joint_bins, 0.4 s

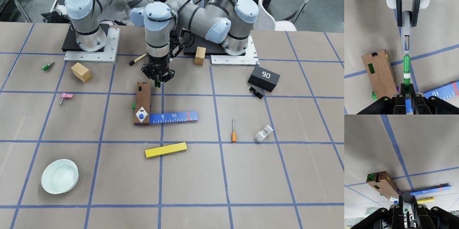R joints 158 -77 133 -154 -136 -101, 224 11 113, 70 -18 -69, 26 97 0, 18. L joints -125 -101 -115 -53 91 161, 343 -21 117, 3 -1 -100, 26 97 0, 10. Camera 891 -2 803, -51 5 -86, 1 100 5

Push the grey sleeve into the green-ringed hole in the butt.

128 128 128 128 128 128 0 127 129 126 128 128 127 1
